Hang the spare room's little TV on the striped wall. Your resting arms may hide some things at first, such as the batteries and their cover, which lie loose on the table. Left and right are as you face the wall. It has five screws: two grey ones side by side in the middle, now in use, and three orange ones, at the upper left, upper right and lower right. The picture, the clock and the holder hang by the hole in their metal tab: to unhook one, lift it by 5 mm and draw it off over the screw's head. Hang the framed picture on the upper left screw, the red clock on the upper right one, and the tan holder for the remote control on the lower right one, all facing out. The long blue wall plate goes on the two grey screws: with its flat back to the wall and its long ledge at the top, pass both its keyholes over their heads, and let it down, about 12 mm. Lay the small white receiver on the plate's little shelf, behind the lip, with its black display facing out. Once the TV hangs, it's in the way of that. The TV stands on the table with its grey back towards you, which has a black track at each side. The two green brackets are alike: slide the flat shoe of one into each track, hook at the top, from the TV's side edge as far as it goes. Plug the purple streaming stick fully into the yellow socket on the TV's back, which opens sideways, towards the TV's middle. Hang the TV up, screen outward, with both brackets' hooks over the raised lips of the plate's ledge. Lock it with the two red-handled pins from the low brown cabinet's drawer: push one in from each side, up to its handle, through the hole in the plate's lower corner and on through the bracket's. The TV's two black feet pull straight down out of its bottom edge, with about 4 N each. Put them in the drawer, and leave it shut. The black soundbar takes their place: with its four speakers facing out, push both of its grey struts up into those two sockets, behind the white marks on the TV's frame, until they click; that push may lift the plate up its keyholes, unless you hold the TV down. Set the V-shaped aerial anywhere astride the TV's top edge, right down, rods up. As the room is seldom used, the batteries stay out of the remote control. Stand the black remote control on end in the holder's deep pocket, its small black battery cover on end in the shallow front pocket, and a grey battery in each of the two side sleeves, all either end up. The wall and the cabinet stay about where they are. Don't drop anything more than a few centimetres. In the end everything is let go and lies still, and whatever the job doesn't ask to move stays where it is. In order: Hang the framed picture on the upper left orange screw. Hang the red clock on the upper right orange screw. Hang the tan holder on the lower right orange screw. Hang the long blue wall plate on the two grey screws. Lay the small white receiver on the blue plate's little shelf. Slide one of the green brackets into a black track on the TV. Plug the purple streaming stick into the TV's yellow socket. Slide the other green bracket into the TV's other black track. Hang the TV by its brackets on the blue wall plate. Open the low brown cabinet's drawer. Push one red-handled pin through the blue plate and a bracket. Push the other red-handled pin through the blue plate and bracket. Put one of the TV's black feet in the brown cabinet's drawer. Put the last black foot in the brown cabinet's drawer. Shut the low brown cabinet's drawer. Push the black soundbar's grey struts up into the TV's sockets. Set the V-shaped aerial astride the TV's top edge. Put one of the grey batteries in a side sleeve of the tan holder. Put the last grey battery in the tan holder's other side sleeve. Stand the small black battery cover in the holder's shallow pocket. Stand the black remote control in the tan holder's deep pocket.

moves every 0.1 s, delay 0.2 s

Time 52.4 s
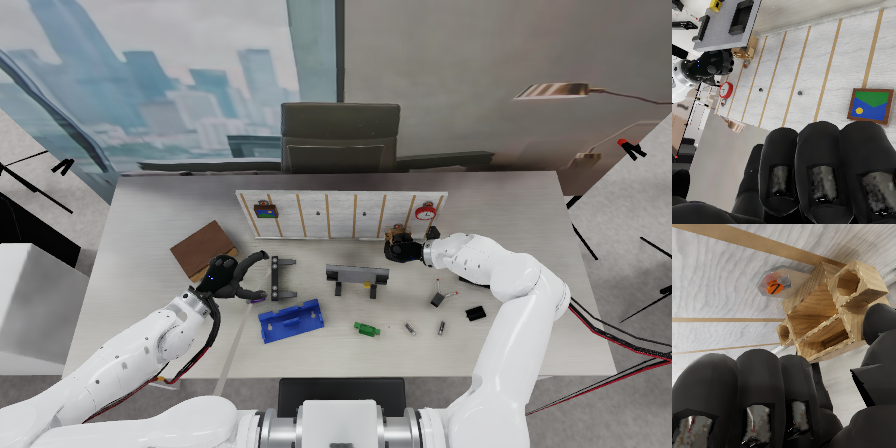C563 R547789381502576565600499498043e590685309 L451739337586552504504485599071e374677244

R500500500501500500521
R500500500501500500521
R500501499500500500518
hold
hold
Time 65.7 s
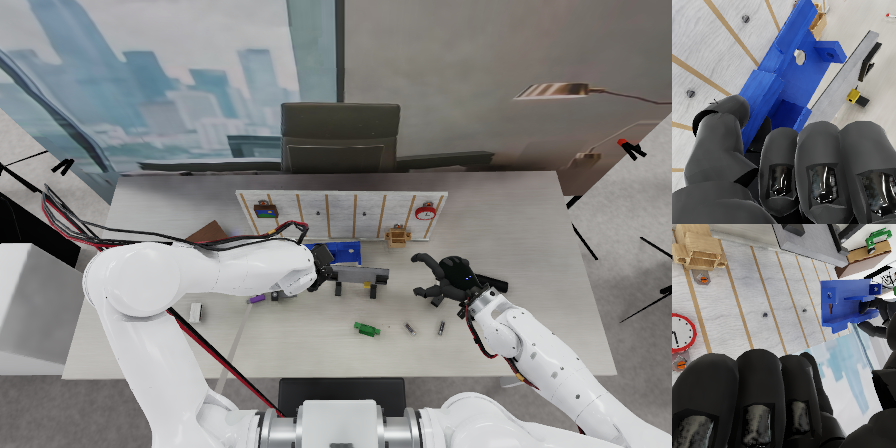C563 R551740336415552505504515401059e625692234 L490744360533525591505596472010e428639301

L510513519510501502494
L512513527514502502494
L510512521511501501494
L507512518509501501494e525512509
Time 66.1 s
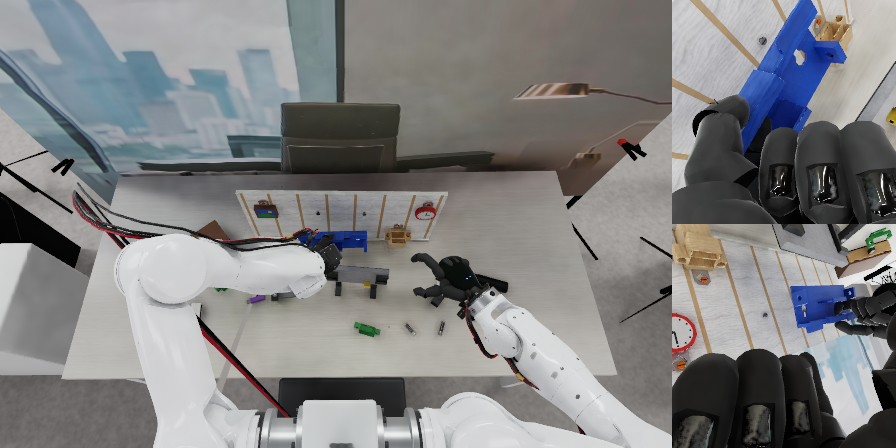C563 R551740336415552505504515401059e625692234 L495749370535508593503599490010e436645307

L507509520509501501494e526511507
L506508519508501502494
L504506514506500502494
L502504512504500501494
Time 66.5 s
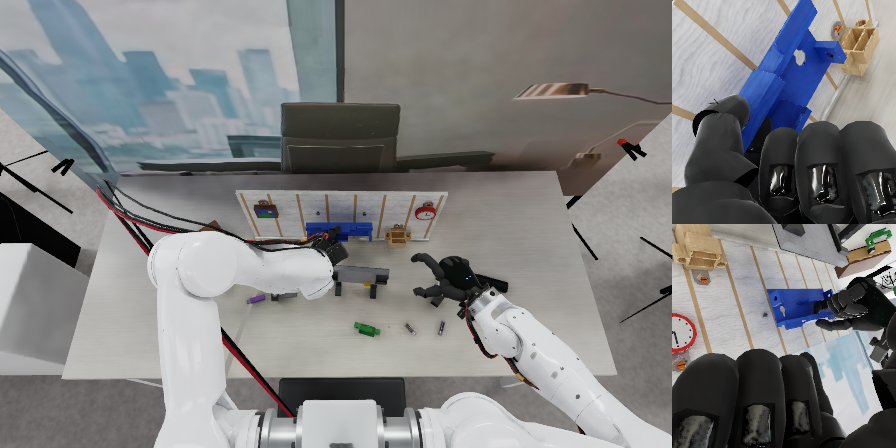C563 R551740336415552505504515401059e625692234 L499752377537497593502600502010e444651310

L501502511
L500500511e510499499
L500500509e511498499
L500498510
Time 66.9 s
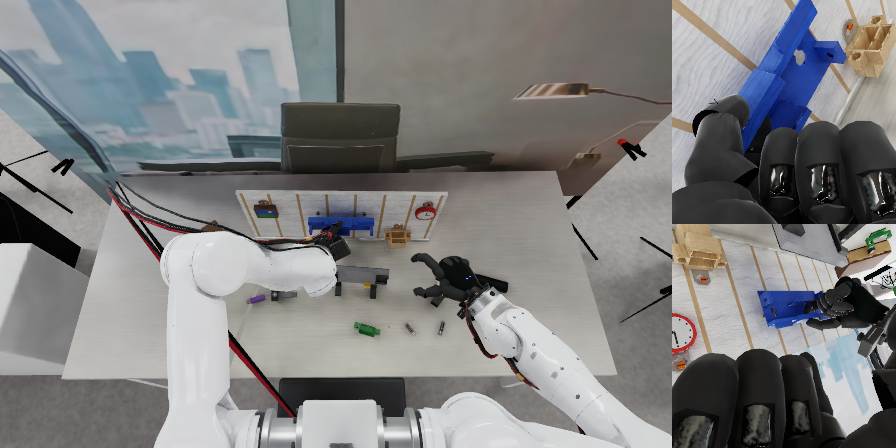C563 R551740336415552505504515401059e625692234 L500754381536495593502600505010e447654312

L499499509502500501494
L499500509
L499500506
L499499504
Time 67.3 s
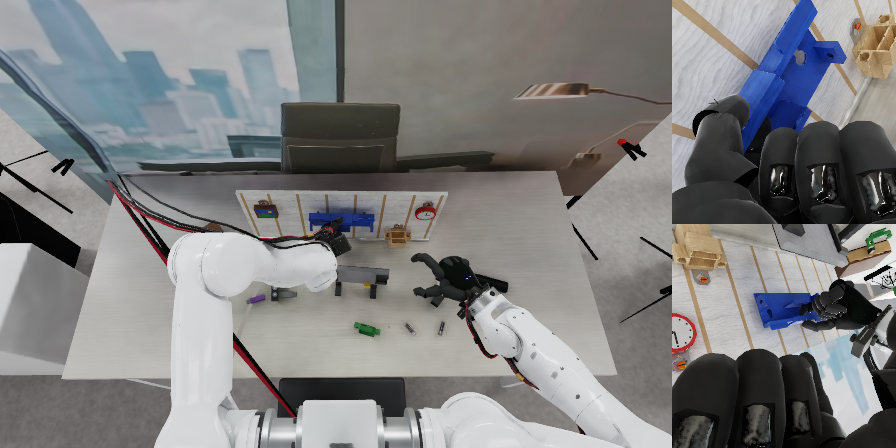C563 R551740336415552505504515401059e625692234 L500754384537494593501600506010e449654312

hold
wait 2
L499499503
L499499506499500499494
L499499507
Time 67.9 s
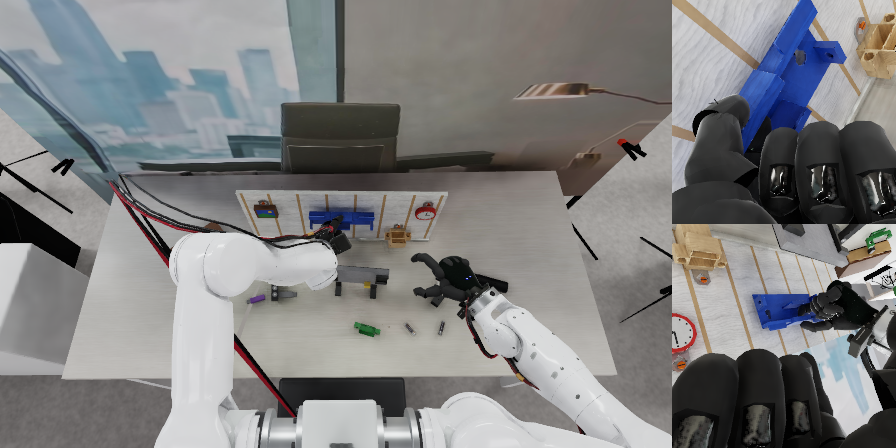C563 R551740336415552505504515401059e625692234 L500754385537494593501600507010e449654312

L498499508
L498500508
L499499508
L500500500
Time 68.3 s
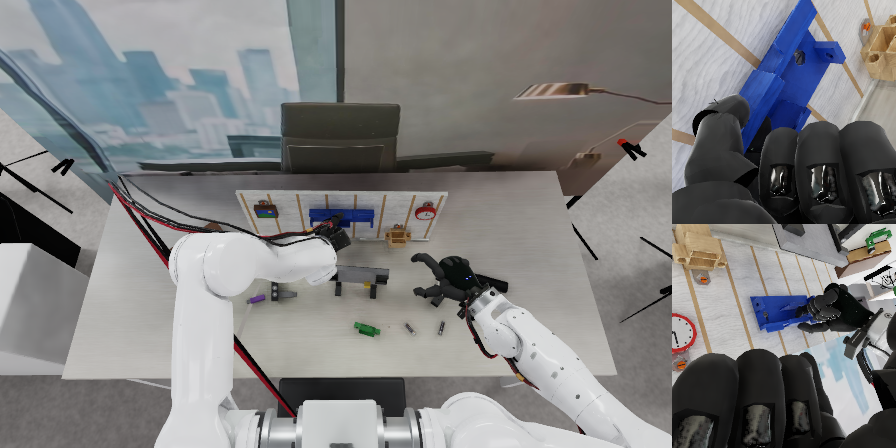C563 R551740336415552505504515401059e625692234 L500754387537494593501600505009e449655312

L500500500
hold
L500499502
hold
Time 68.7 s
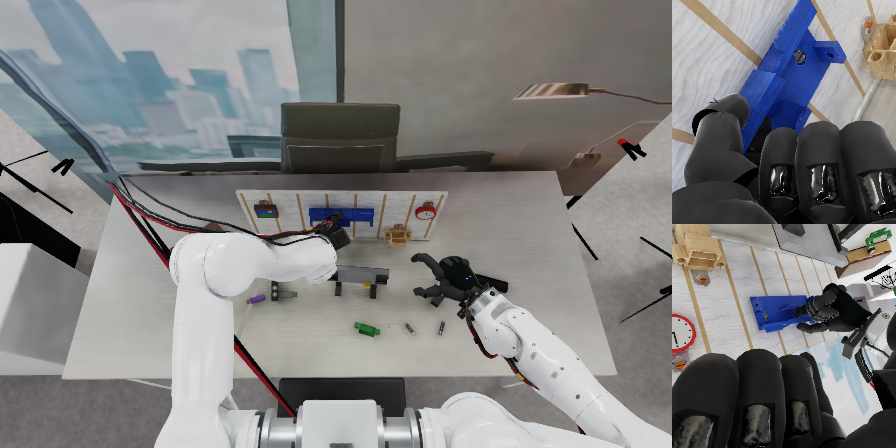C563 R551740336415552505504515401059e625692234 L500754388537494593501600506009e449655312

hold
L500501501
L500503502501501500494
L500505501
L499507500
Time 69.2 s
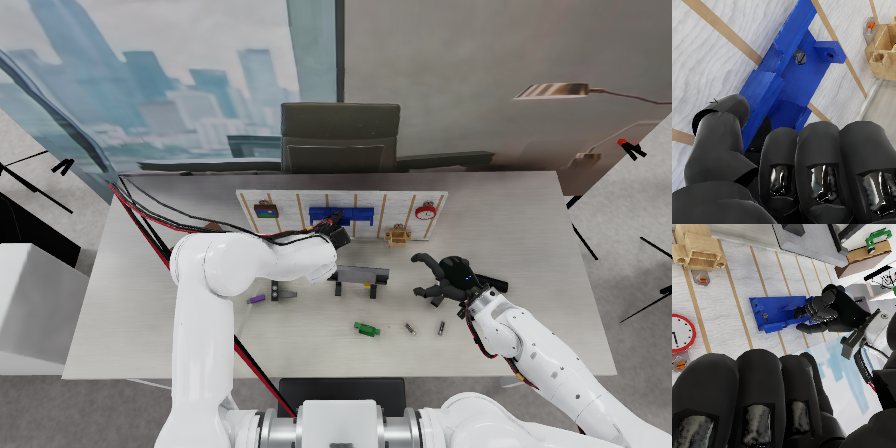C563 R551740336415552505504515401059e625692234 L500754389537494593501600506009e449655312

L500507500e508503500
L500507500e509502500
L500504500
hold
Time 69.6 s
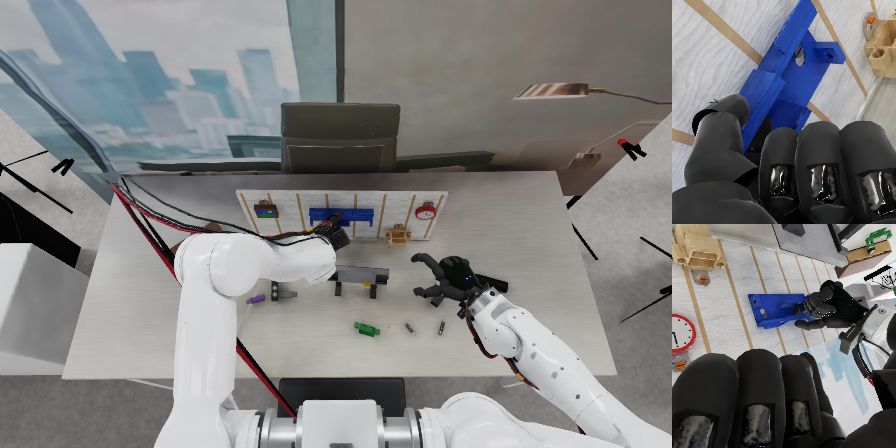C563 R551740336415552505504515401059e625692234 L500756389538493592502600507009e451657313

hold
hold
L500501499500500501514
L500501499500500501514
L500500500500500500509
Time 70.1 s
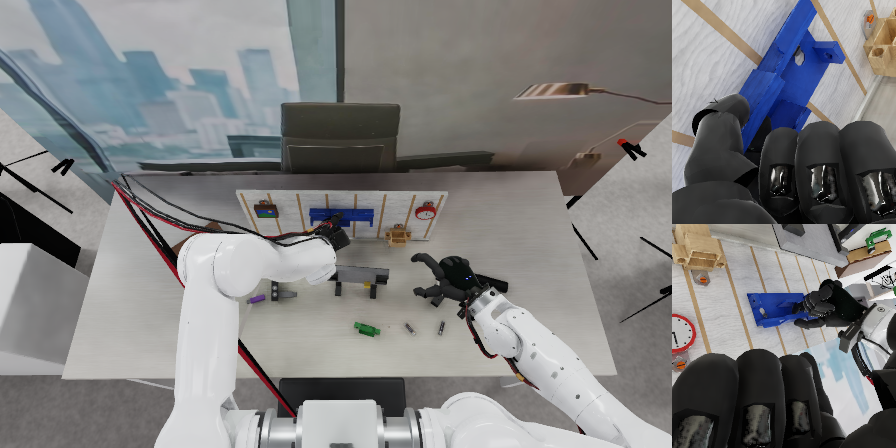C563 R551740336415552505504515401059e625692234 L500757389538493592501600507009e452657313

hold
hold
hold
hold
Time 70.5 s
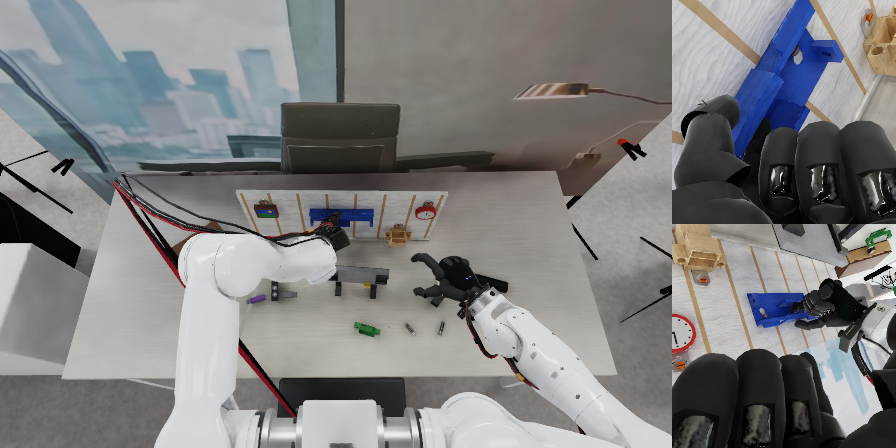C563 R551740336415552505504515401059e625692234 L500757389538493592501600507018e451657313

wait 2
L494499497
L488499495
L489499497
L491499498
L492498497
L491498497
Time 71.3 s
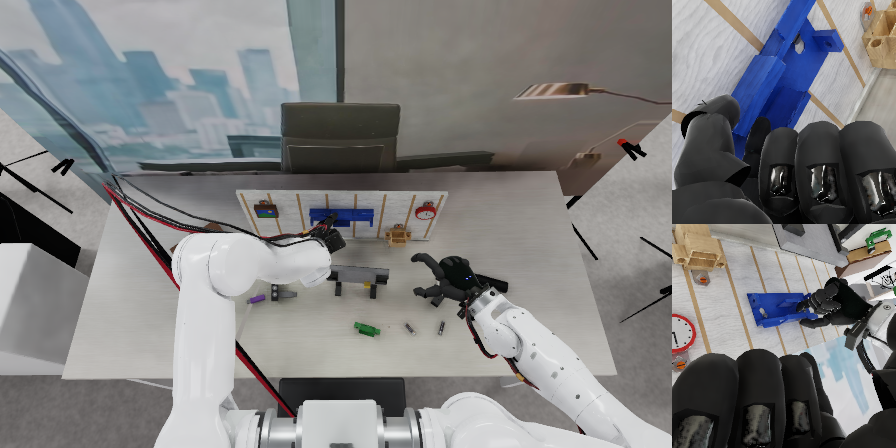C563 R551740336415552505504515401059e625692234 L496757387538493592502600507018e449656312

L492498498
L492499498
L492499498
L494499499e502496498
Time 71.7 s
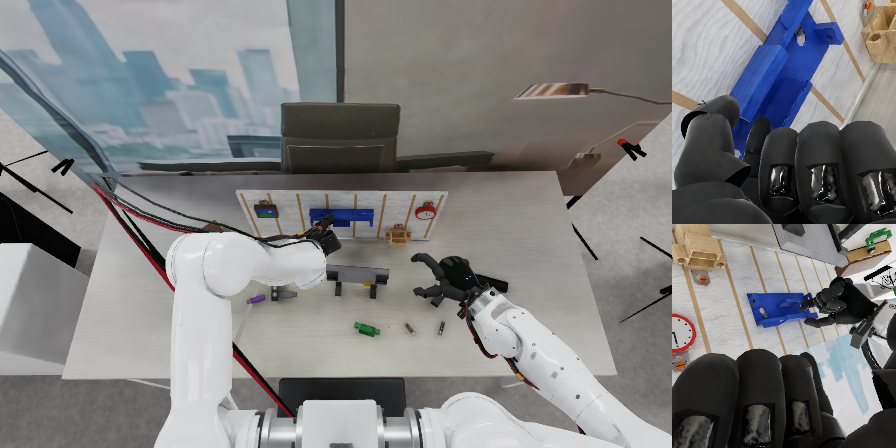C563 R551740336415552505504515401059e625692234 L494757386538493592501600507018e448655312

L496498500e504496498
hold
hold
hold
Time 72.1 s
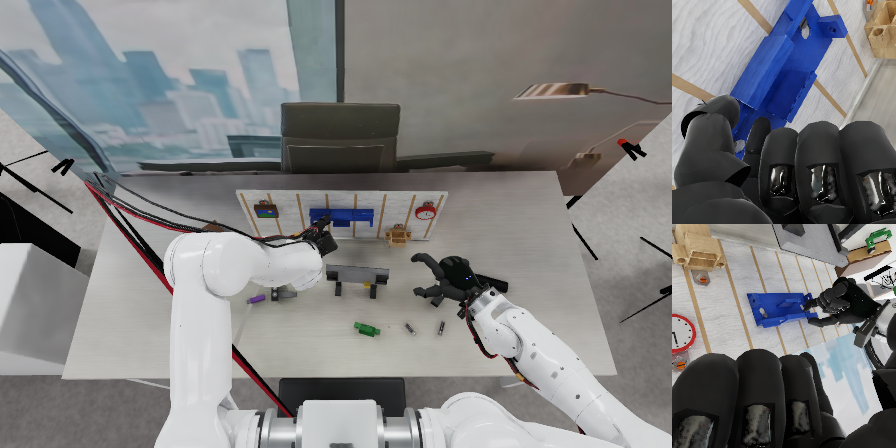C563 R551740336415552505504515401059e625692234 L491756386538493592501600507018e448654312

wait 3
L497503496498498496524
L494505492497497493524
L490508486495495488511
L488509483493494485500
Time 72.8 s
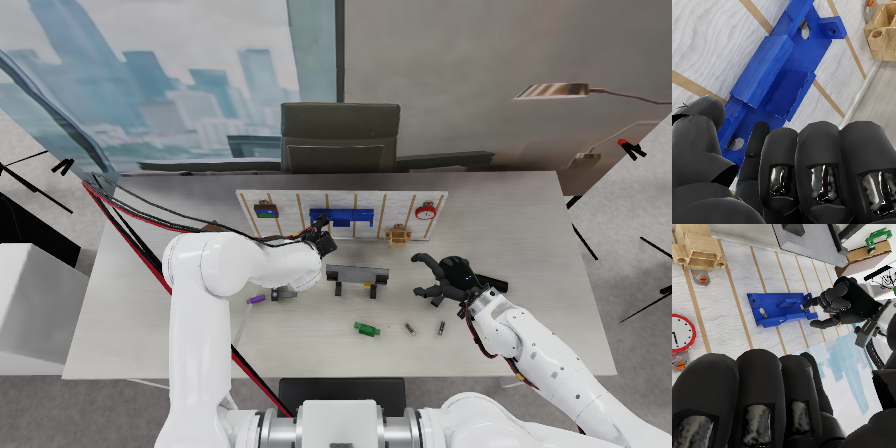C563 R551740336415552505504515401059e625692234 L490757384536493593506600505040e444654312

L486511481492493484500
L485511481492493483500
L485512480492493483500
L484511481492492483500
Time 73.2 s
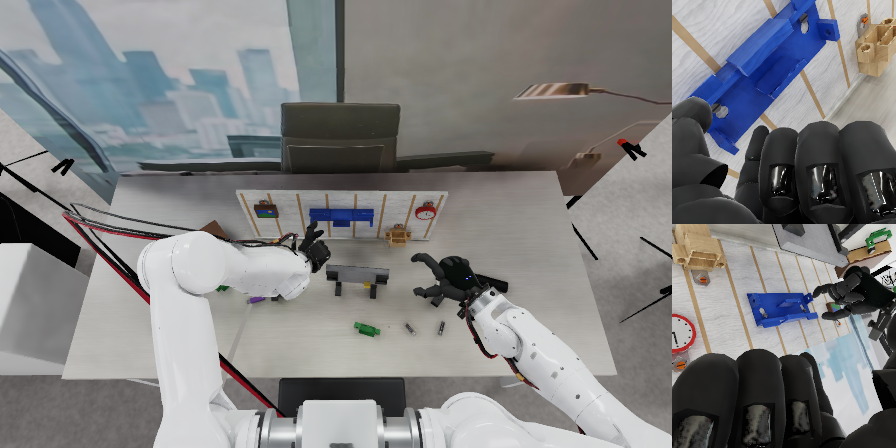C563 R551740336415552505504515401059e625692234 L486760378528495596525597498041e434657312

L485511481492492483500
L485511481492492483500
L485511481492493483500
L485511481492493483500
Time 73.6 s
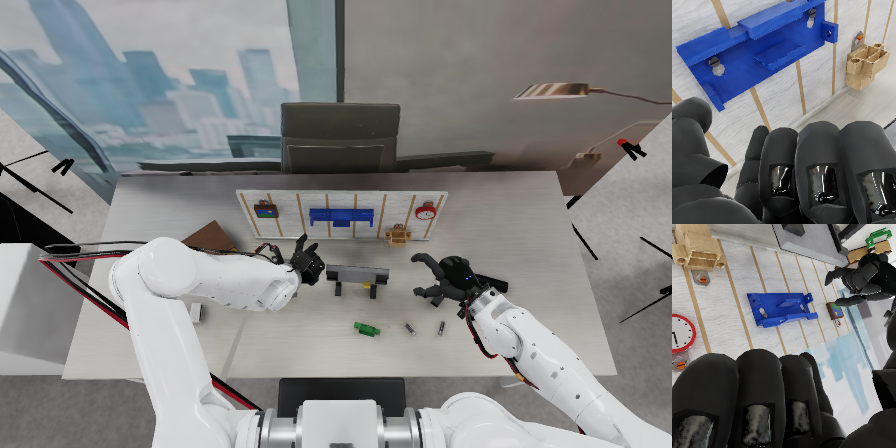C563 R551740336415552505504515401059e625692234 L480765369516501599551586491041e419663309

L483512481492492483500
L483513480492492484500
L482513480492492484500
L483513480492492484500
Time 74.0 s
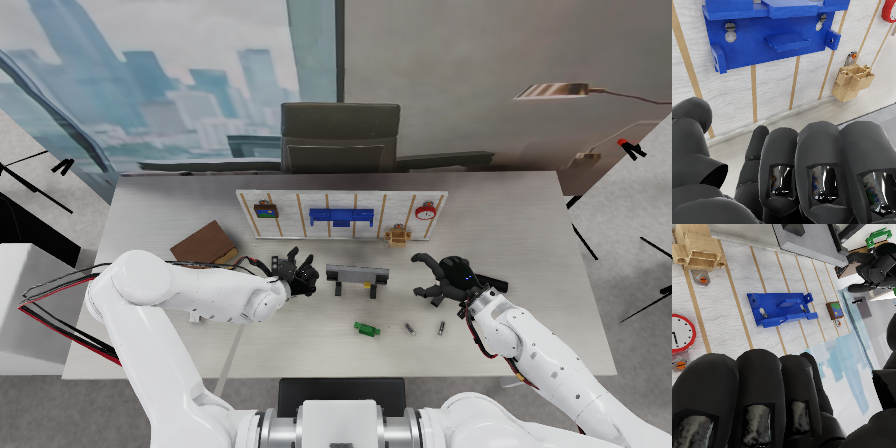C563 R551740336415552505504515401059e625692234 L475769362507509599572569489041e408668304

L482513480492492484500
L483512480492493483500
L483511481493492484500
L482511483494491484500
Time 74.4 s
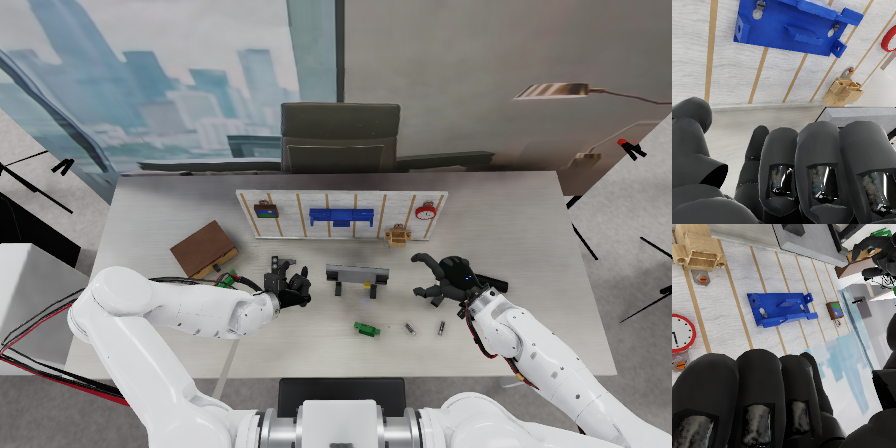C563 R551740336415552505504515401059e625692234 L469772354501519598587548490041e398675298

L484509483494491484500e479519479
L483508484494491484500e481518478
L484503487496489484500
L484501489497489484500
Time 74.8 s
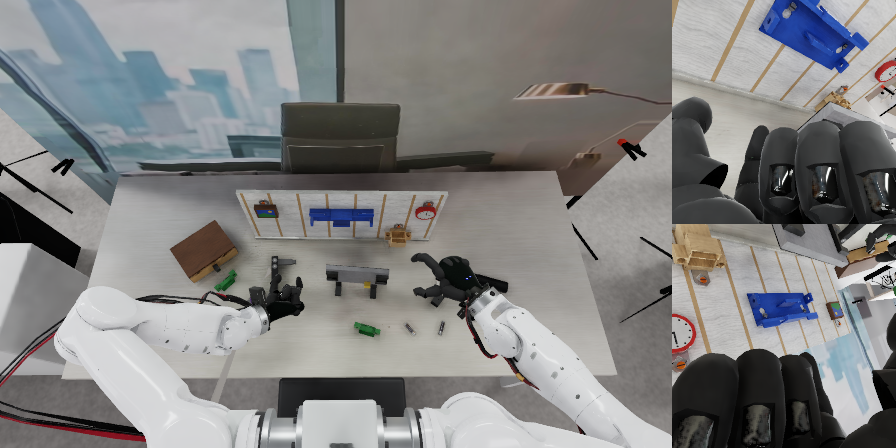C563 R551740336415552505504515401059e625692234 L464775348496526596596528497041e392680292

L487499489497489484500
L487498490498488485500
L488495491499488485500
L489493492499487486500
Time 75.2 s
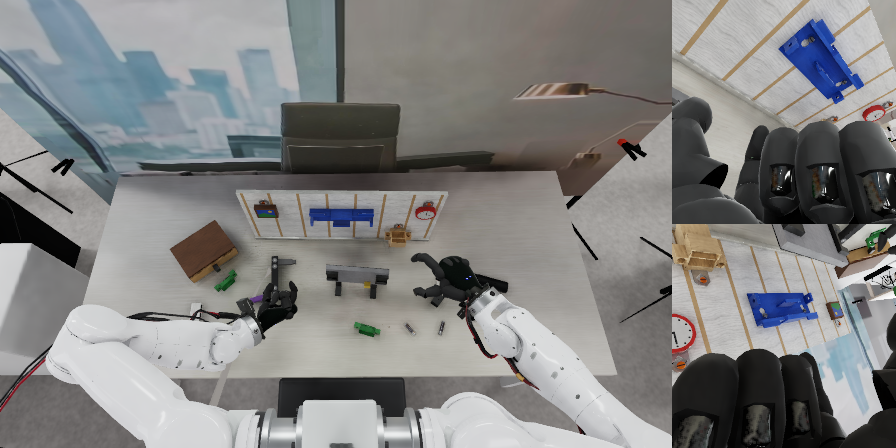C563 R551740336415552505504515401059e625692234 L458774343486532594599502514041e387686285

L490490495500486486500
L491489495501487486500
L491488496501487487500
L491487497501486487500
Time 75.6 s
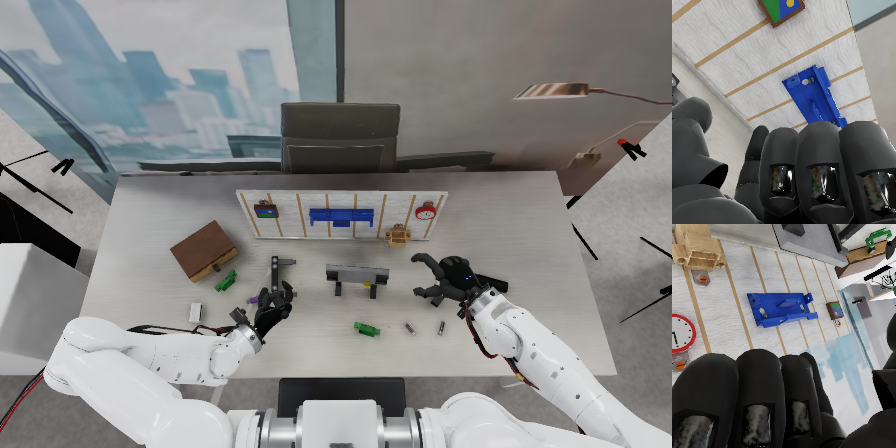C563 R551740336415552505504515401059e625692234 L454771341477535591594484530041e385690282

L492486498502485487500
L493486498502486487500e498513492
L494486497502486487500e499512493
L492486498502485487500
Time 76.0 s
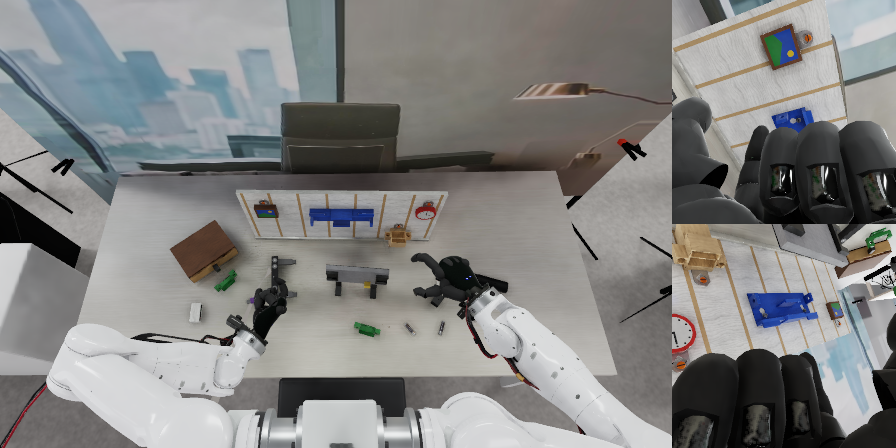C563 R551740336415552505504515401059e625692234 L450764340464539585579464550041e384694279

L494486497501486487500
L495485498502487487500
L494484498502487487500
L494485499502486487500e499515490
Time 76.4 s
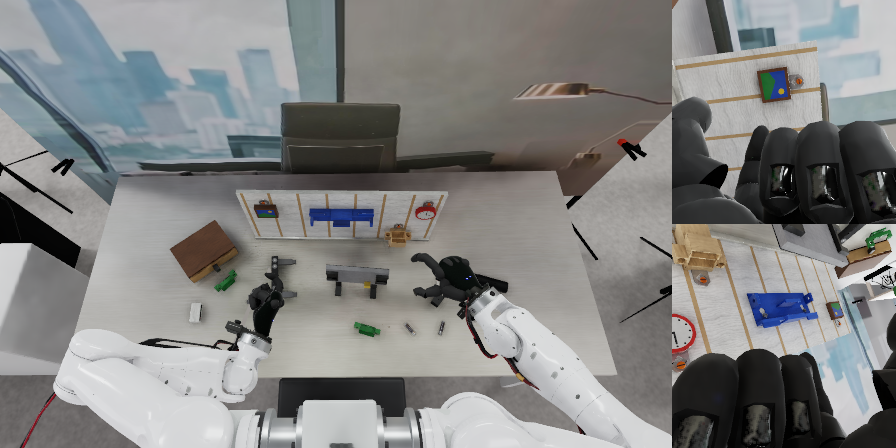C563 R551740336415552505504515401059e625692234 L445758340454544577558449564041e385699278

L495485499502486486500e499518487
L491486498502485487500
L491485498502486487500
L494484499502487487500
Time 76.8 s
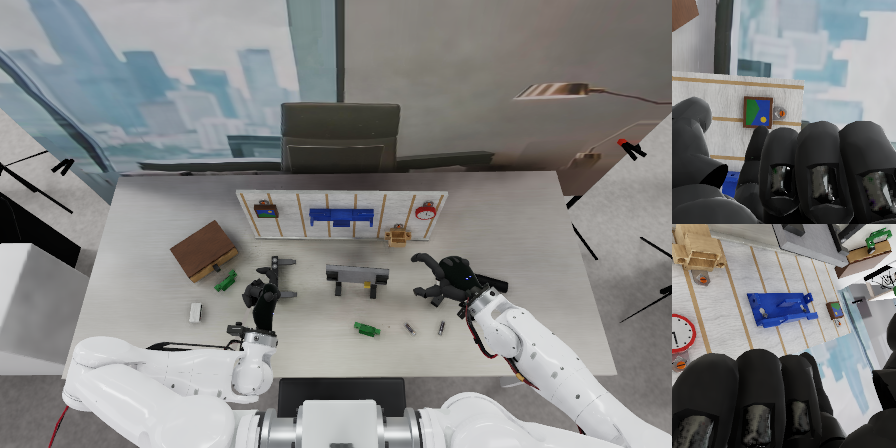C563 R551740336415552505504515401059e625692234 L442752339447551568533439572041e385705274

L494484499502486487500e501531469
L490486498502484487500e504535464
L488489496502484486500
L489490496502485486500
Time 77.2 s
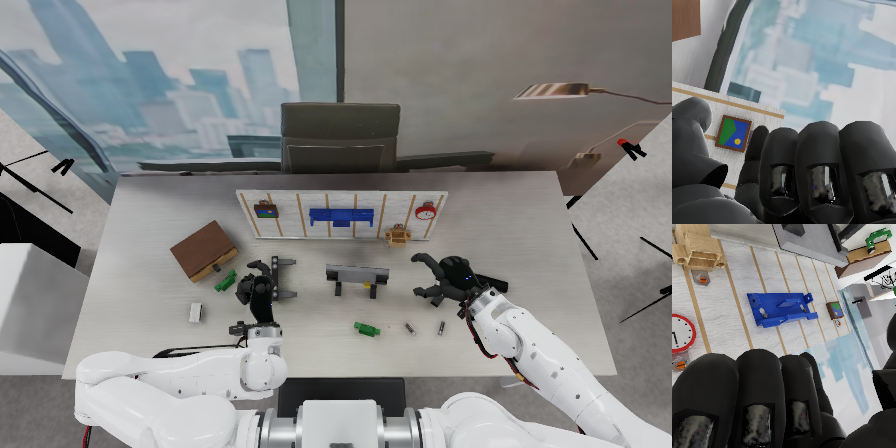C563 R551740336415552505504515401059e625692234 L439745339445559559507432573041e387714267

L488494497501485486500
L487497497501485486500
L485501497502485486500
L484504497502485486500
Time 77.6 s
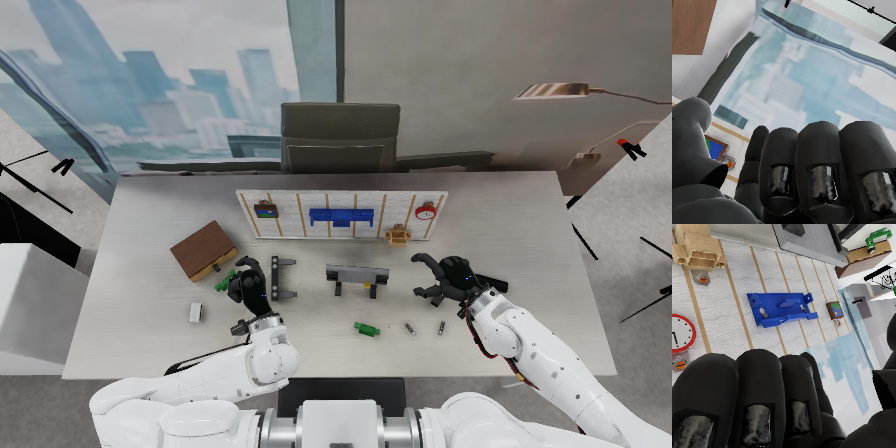C563 R551740336415552505504515401059e625692234 L435741338446568550478432570041e393727256

L482510497501486486500
L481512497502486486500
L479517496502485486500e524520476
L478521496502485486500e524517478
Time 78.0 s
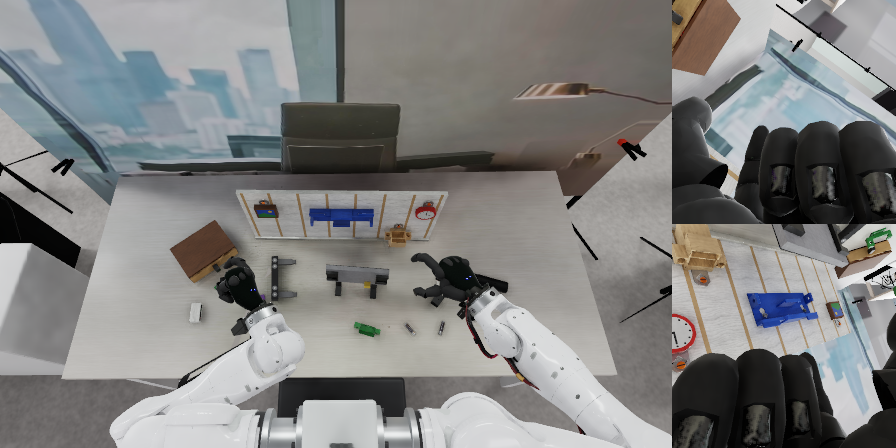C563 R551740336415552505504515401059e625692234 L430743337451576543455436562041e400735249

L477526496501486486500
L476528496501487487500
L483518497501492493500e517509482
L484519497501492493500e520510480
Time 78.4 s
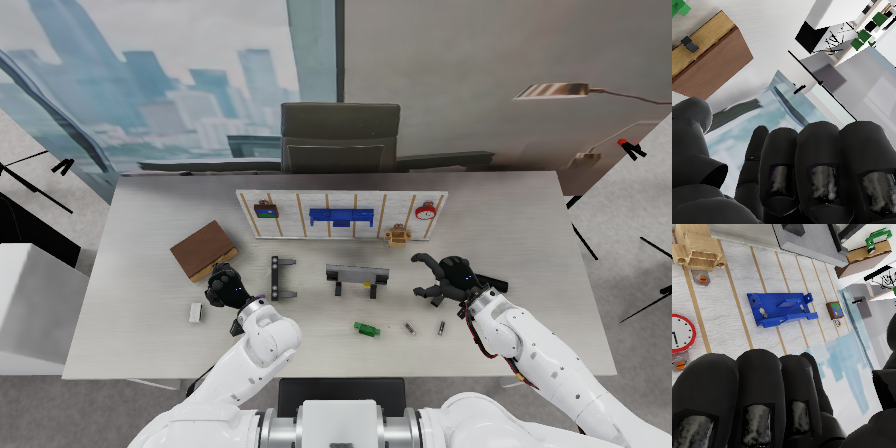C563 R551740336415552505504515401059e625692234 L420754336462585536429448548041e408742241

L481528495501490490500
L481525496501491492500
L480524497501492492500e517506486
L479527497501490490500e522508484
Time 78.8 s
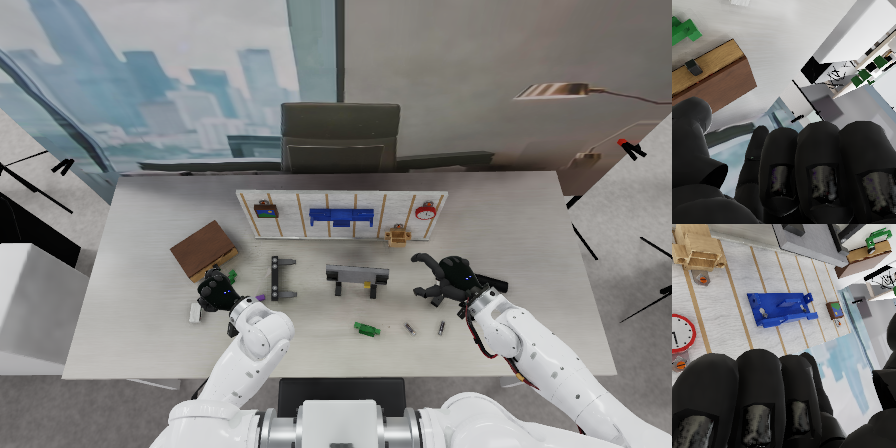C563 R551740336415552505504515401059e625692234 L414762335468588534419456538041e414744236

L479526493501490491500
L480525495501491491500
L478528496501490491500e514504494
L478523498502491493500e520506493
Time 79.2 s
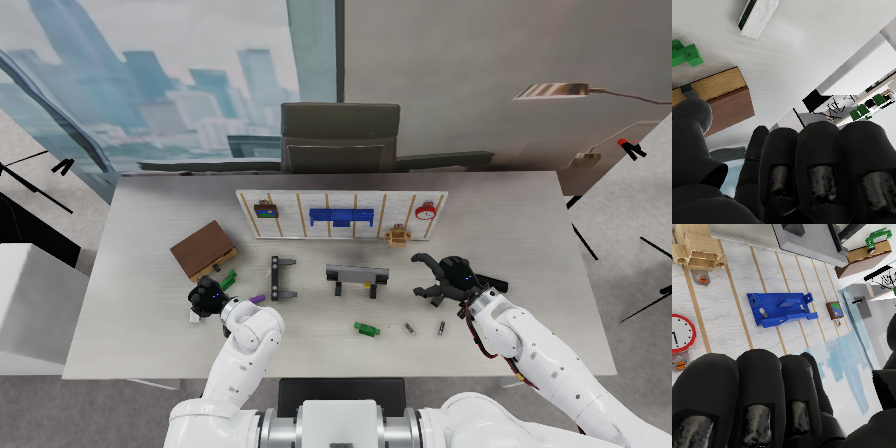C563 R551740336415552505504515401059e625692234 L409772334477592533410467528041e418746233

L480526495501491491500
L478528495501490490500
L478522497501491493500e514504499
L480519497501492494500e519506499
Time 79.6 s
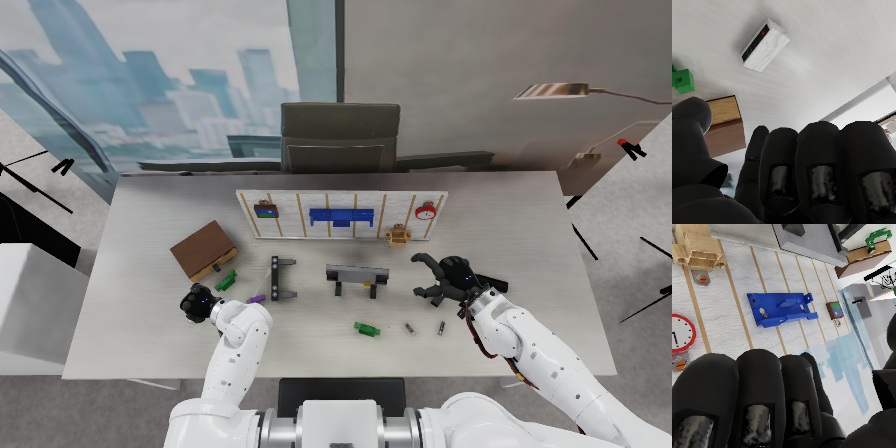C563 R551740336415552505504515401059e625692234 L401785333488594532403482515041e423747231

L484520496501493493500
L485517497501493494500
L486513498501494496500e519505502
L490508499501496497500e524506501
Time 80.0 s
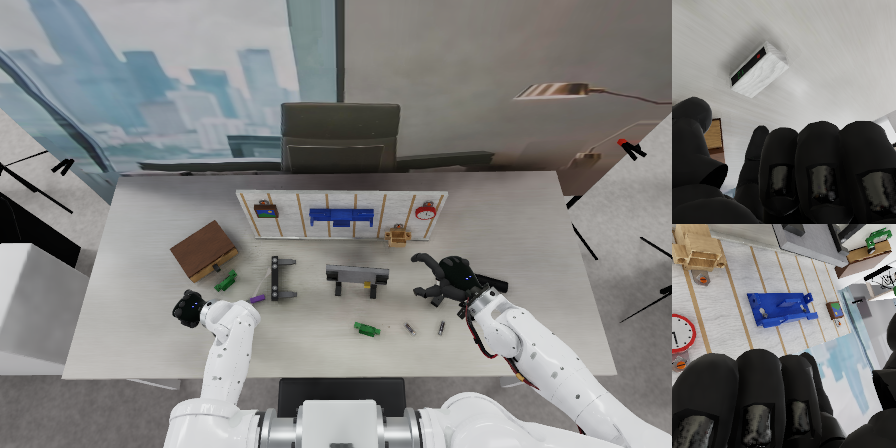C563 R551740336415552505504515401059e625692234 L395792332494594533400492505041e428749231

L494509497500497497500
L493507498500497497500
L493507499500498498500e521504503
L493505499501498499500e527505504
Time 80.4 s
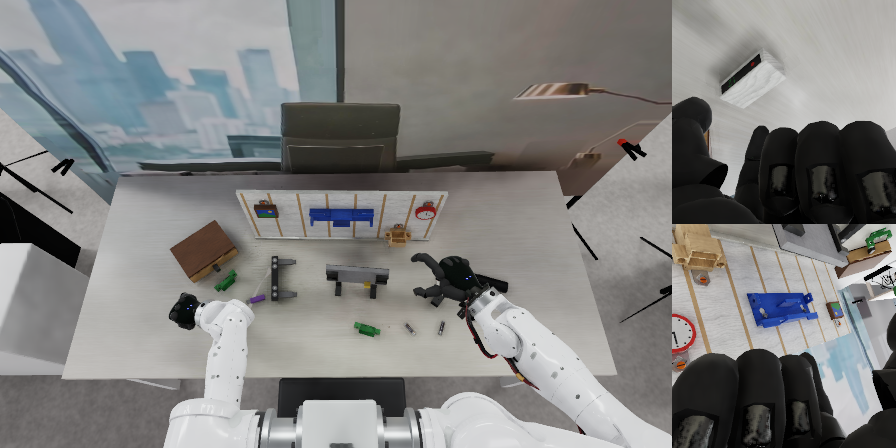C563 R551740336415552505504515401059e625692234 L392796332497594534400497500041e434750232

L496508497500497497500
L494507498500497497500
L495505499e520502506
L496502499e520502505
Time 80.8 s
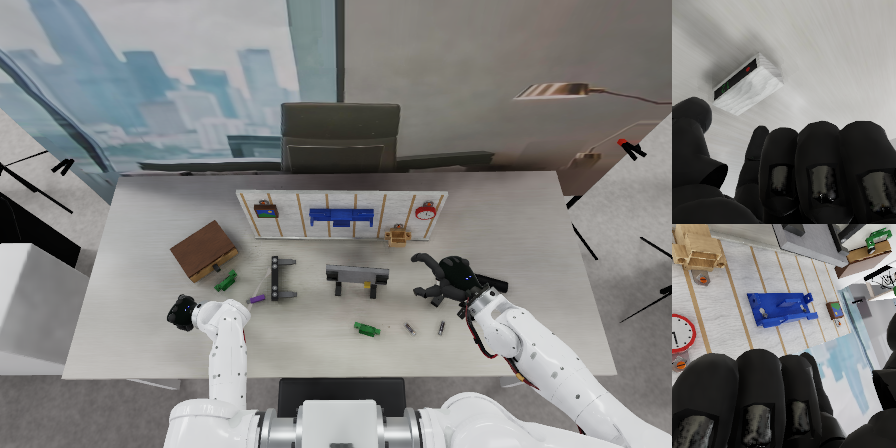C563 R551740336415552505504515401059e625692234 L390798332499594534400500497041e440751233

L500503498
L498501499
hold
hold
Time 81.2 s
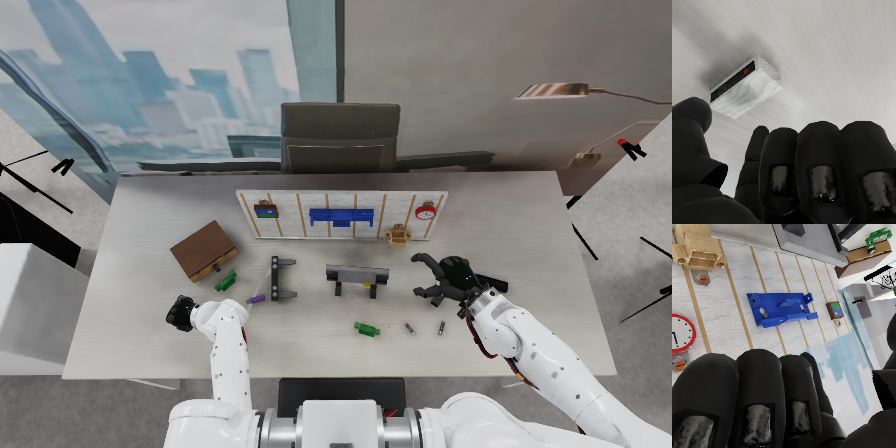C563 R551740336415552505504515401059e625692234 L390799332499594535400500497041e444752235

hold
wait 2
L498505500
L497509500
L498507499e516501505
